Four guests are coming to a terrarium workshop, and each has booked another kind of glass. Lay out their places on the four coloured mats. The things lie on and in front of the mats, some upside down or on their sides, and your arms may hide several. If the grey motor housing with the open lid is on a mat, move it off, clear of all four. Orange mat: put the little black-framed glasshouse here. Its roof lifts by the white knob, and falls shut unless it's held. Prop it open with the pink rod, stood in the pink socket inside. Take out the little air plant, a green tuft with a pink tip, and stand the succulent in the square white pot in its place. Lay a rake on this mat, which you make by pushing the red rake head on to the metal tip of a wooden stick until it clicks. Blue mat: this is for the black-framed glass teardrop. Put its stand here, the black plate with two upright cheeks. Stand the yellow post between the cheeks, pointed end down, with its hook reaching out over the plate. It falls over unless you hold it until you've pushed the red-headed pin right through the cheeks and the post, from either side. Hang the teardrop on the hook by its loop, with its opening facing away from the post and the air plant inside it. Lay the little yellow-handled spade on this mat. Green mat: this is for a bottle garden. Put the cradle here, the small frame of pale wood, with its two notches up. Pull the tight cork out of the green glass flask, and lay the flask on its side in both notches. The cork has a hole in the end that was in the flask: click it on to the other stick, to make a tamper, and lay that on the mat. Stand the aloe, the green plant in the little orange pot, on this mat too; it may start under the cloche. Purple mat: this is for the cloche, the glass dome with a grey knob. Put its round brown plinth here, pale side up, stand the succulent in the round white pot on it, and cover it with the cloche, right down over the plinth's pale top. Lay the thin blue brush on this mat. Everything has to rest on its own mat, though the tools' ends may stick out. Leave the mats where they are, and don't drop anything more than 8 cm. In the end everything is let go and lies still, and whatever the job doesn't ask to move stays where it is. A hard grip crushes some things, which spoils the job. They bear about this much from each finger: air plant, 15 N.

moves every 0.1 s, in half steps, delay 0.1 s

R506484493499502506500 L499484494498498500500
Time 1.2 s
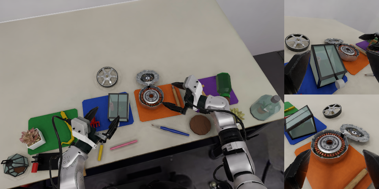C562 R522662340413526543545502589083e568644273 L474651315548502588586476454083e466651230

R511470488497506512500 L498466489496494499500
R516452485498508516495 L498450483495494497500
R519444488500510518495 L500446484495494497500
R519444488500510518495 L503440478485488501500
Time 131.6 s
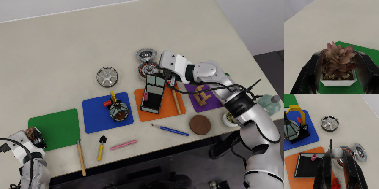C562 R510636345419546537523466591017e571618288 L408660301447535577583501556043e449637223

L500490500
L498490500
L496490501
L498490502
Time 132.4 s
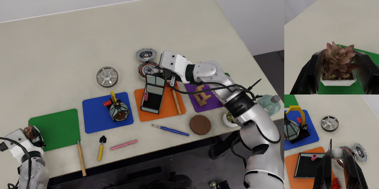C562 R510636345419546537523466591017e571618288 L408659301447535577582500557043e448636222

hold
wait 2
L531494501502506498490
L561490502504512499490
L583482505506518499490
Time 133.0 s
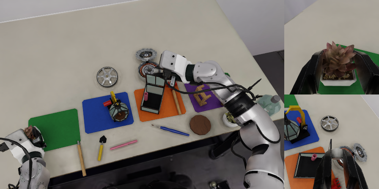C562 R510636345419546537523466591017e571618288 L412658301449534579584500554043e449636221

L560486506506514499490
L560488506502514498490
L569490503500514498490
L588490502498520498490
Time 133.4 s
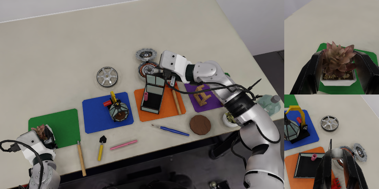C562 R510636345419546537523466591017e571618288 L423655301456532584588498547043e450636217

L561496502498514500490
L561496502498514500490
L569496502496516499490
L588494502497520497490
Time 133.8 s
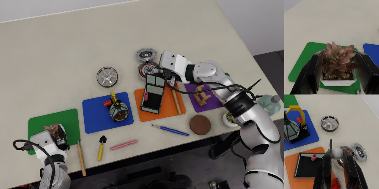C562 R510636345419546537523466591017e571618288 L436653302465532588593498537043e450636215

L564498500497514497490
L564500500495514497490
L570500500492516498490
L588496502492522498490
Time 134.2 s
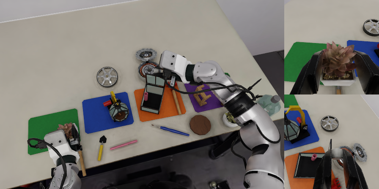C562 R510636345419546537523466591017e571618288 L446651302472534590595498530043e450635215

L563498502494516499490
L563498502494516499490
L571498504494516499490
L589494504494522499490
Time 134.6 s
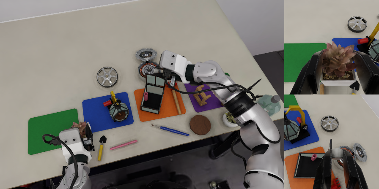C562 R510636345419546537523466591017e571618288 L459648303483535592598498519043e449636218

L564502500495516497490
L564504500493516496490
L570500506493516496490
L590496510494520499490
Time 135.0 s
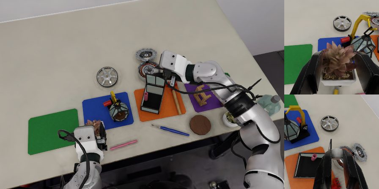C562 R510636345419546537523466591017e571618288 L468646304490536593599498511043e450637223

L565504503492514498490
L565508505492516498490
L570504510494516499490
L589500516496522499490
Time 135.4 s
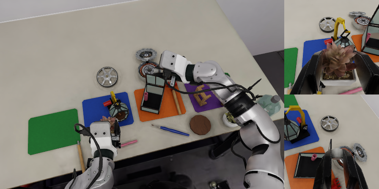C562 R510636345419546537523466591017e571618288 L482644307501537593600497501043e452640232

L562508508494514501490
L558514513496514501490
L564512523498514502490
L581508533500520500490
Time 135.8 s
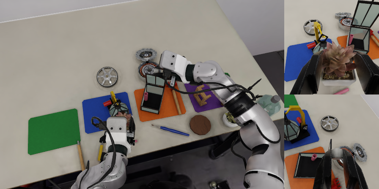C562 R510636345419546537523466591017e571618288 L491644310508537593600495493043e455642240

L552510522498512502490
L547516529499512504490
L554514541503514505490
L568514554505518505490
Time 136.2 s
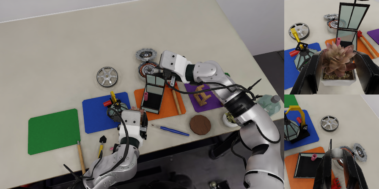C562 R510636346419546537523466591017e571618288 L500645315515536592599496485043e460643247

L547512537503512505490
L540514542503510505490
L538512548503510503490
L541510553503510503490
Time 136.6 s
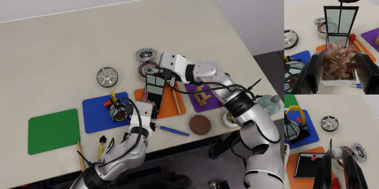C562 R510636346419546537523466591017e571618288 L508647324521535591598498478043e465642254

L531510546502508502490
L522508540
L517504533
L514502520
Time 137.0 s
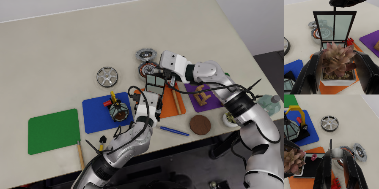C562 R510636346419546537523466591017e571618288 L510649330522535591597499477043e467641258

L515498516
L517496516
L518496519
L516498518
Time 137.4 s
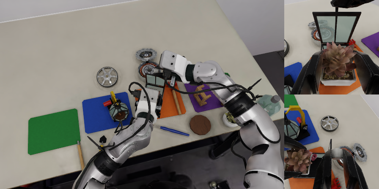C562 R510636346419546537523466591017e571618288 L510649333522536591597499477043e469640260

L516496518
L516496518
L516494512
L515494506
